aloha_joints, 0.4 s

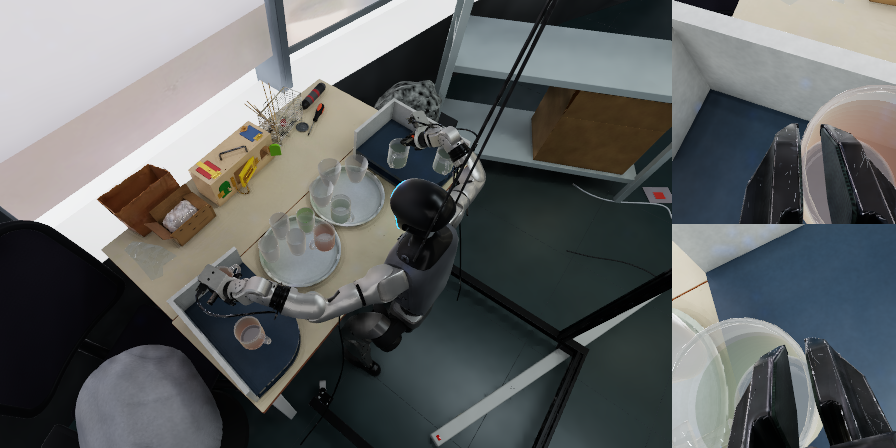R joints -8 -80 -29 8 73 67 5, 300 -381 160, 74 -10 -66, -15 -99 -2, 9. L joints -64 74 -24 48 -58 51 -14, 387 417 161, 78 20 -59, 27 -96 2, 10. Camera -148 498 1164, 34 -39 -85, -76 -65 0
[-1.120, 1.298, -0.427, 0.837, -1.008, 0.885, -0.240, 0.12, -0.138, -1.395, -0.514, 0.134, 1.277, 1.162, 0.094, 0.12]

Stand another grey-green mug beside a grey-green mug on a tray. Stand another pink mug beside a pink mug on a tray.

[-1.112, 1.307, -0.423, 0.830, -1.013, 0.878, -0.250, 0.00, -0.129, -1.400, -0.524, 0.138, 1.273, 1.151, 0.115, 0.00]
